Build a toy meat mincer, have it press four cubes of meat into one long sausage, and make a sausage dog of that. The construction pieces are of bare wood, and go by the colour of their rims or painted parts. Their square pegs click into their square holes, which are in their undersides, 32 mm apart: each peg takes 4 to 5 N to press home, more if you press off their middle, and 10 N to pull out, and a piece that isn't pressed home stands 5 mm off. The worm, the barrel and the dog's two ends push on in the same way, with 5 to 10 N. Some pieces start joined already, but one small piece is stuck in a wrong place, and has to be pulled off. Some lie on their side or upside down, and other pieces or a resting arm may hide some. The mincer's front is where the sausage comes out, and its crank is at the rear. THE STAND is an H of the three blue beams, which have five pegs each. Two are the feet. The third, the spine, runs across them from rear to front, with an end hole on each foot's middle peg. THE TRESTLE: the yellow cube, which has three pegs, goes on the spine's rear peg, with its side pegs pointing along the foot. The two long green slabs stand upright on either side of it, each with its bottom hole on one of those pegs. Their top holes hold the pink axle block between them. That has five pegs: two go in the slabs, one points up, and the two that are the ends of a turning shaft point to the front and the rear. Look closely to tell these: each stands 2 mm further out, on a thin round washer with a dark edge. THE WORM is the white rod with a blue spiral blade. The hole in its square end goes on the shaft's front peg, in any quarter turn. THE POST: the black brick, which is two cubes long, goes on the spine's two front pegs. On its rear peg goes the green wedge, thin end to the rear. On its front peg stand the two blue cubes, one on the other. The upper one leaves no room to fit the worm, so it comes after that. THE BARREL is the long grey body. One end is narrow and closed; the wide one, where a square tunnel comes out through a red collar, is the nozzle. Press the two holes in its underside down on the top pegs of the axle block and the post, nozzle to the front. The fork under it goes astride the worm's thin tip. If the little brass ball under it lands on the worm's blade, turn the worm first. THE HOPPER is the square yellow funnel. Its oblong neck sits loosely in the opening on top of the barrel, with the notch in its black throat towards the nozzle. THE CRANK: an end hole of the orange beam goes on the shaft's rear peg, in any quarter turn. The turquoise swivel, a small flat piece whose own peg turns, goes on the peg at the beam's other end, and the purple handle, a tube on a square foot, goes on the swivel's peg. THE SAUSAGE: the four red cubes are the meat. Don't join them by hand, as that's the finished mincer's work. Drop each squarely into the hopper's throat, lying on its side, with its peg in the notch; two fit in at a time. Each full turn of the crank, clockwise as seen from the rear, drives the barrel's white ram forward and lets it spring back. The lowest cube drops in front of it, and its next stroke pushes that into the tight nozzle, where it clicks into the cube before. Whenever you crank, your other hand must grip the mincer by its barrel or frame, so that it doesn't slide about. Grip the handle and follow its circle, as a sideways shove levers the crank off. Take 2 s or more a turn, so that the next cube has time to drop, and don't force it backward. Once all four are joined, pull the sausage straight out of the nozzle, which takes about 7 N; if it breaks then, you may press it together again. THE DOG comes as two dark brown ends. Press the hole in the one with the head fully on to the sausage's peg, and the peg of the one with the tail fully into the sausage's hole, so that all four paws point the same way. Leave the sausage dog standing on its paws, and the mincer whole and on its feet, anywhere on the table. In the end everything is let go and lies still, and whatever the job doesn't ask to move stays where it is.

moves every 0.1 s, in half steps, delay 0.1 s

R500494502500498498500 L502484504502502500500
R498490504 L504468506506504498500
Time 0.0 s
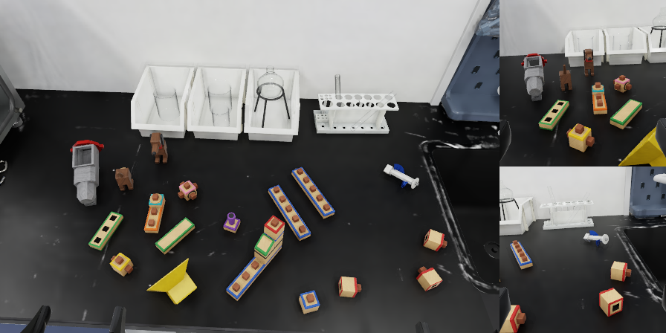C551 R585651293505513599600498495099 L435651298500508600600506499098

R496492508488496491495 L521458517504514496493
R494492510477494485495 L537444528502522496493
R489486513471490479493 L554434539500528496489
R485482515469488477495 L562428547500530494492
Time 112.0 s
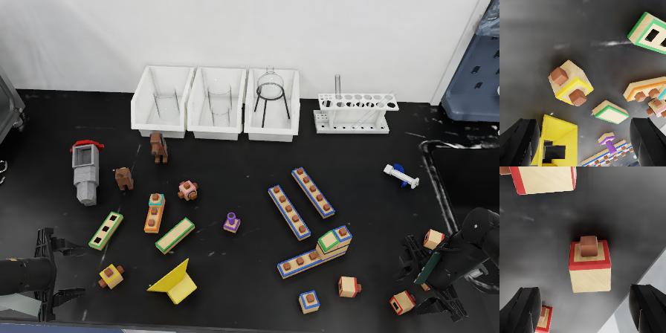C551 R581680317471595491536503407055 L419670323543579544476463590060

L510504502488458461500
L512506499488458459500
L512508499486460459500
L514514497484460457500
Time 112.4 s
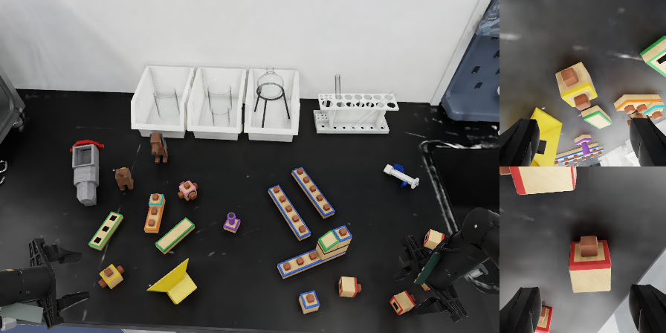C551 R581680317471595491536503407055 L419673321544576547452475584060

L516518499484462457500
L518516501486464459500
L518510503490474466500
L520506507493480470500
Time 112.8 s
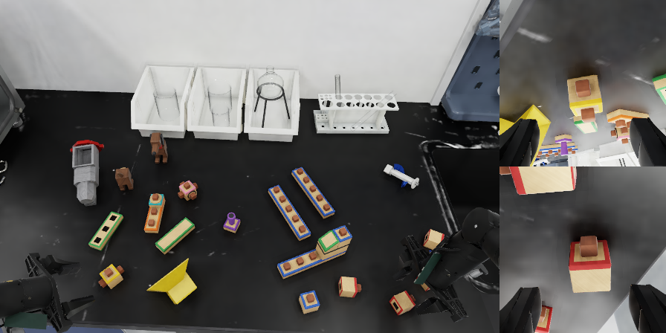C551 R581680317471595491536503407055 L419677320546574549436490576060

L521504511495486474500
L523506513495486476500
L523504511497488476500
L527504513499490478500
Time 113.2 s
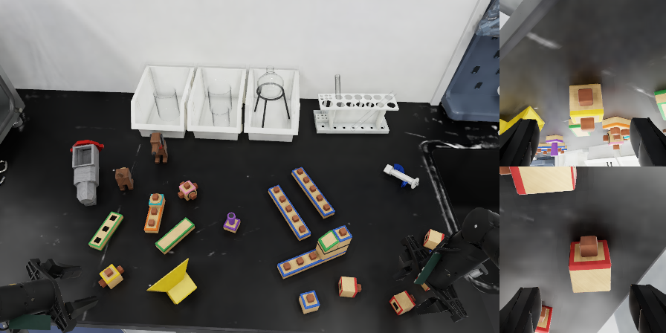C551 R581680317471595491536503407055 L419679320547574549431495572060

L527502515499492480500
L525498513501496482500
L523492511501498484500
L522490509501498484500
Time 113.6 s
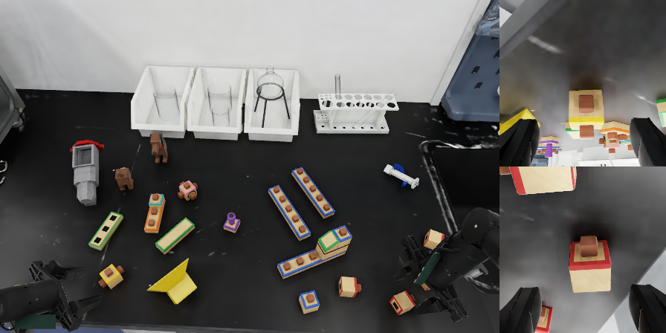C551 R581680317471595491536503407055 L420681321547573550429497571060

L522490509501498484500
L520490509501498484500
L520490507501498484500
L520490507501498484500
L520490509501498484500
L520490509501498484500
L522490507501498484500
L520490509501498484500
L520490509501498484500
L520490507501498484500
L521492511501498484500
L521492513503498486500
L523500521503498486500
L525504527503498486500
L529510531503498486500
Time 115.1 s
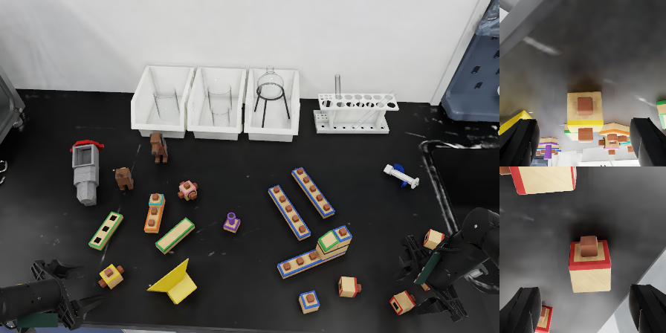C551 R581680317471595491536503407055 L420683322547573550429497571060

L531510529503498486500
L531508527503498486500
L531506521503498486500
L531504519501500486500
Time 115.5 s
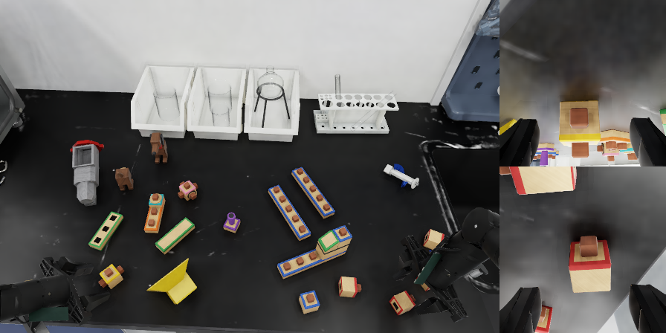C551 R581680317471595491536503407055 L422686325546573550429497570060

L531502517501500486500
L529502517501498484500
L527498517503498486500
L527498515503498486500
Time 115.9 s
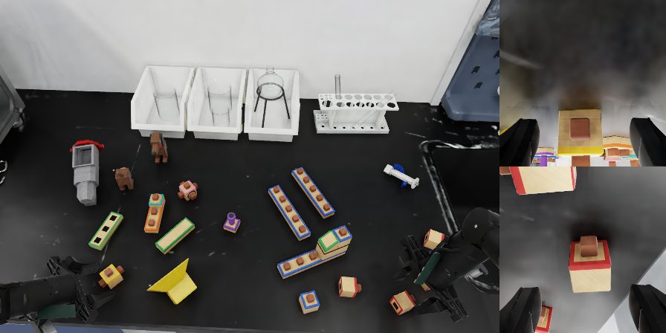C551 R581680317471595491536503407055 L423688327546573550429497570060

L525494511503500486500
L524492509503500486500
L522490507503500486500
L522488507501500486500
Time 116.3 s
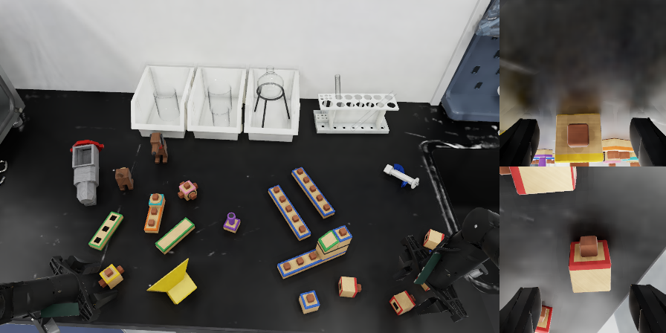C551 R581680317471595491536503407055 L424689327546573550429497570060

L522488507501498486500
L522488507501498484500
L520488507501498484500
L522488507501498484500
L522488507501498484500
L520488507501498484500
L522488507501498484500
L522488507501498484500
L520488507501498484500
L526484509503498482500
L530482509503498478500
L530482509503498478500
L530482507503500480500
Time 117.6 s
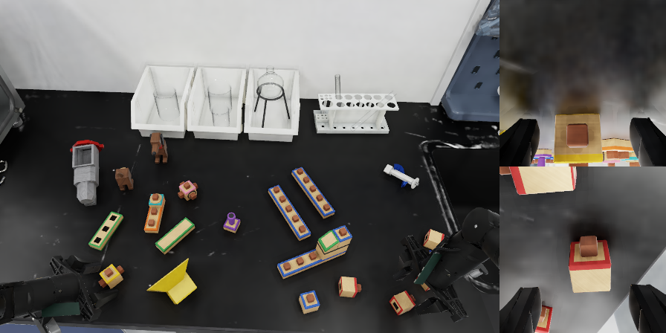C551 R581680317471595491536503407055 L424689328547573550429498570060

L528484507503500482500
L528484507503500482500
L528484507503500482500
L526484507503500482500
L526484507503500482500
